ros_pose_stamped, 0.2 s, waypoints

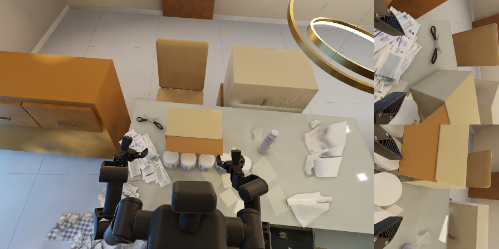R 472 -210 200, 82 11 -56, 14 -99 2, 108. L 483 324 195, 77 -24 -58, -30 -96 0, 108. Camera -138 15 1385, 56 3 -83, 9 -100 3
right_pose: {position: {x: 0.4716, y: -0.2099, z: 0.2000}, orientation: {x: -0.880, y: -0.065, z: -0.470, w: 0.026}}
right_gripper: {position: 0.1080}
left_pose: {position: {x: 0.4828, y: 0.3236, z: 0.1950}, orientation: {x: 0.880, y: -0.133, z: 0.450, w: 0.069}}
left_gripper: {position: 0.1080}

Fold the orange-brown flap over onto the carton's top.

right_pose: {position: {x: 0.4587, y: -0.1901, z: 0.1680}, orientation: {x: -0.882, y: -0.040, z: -0.469, w: 0.018}}
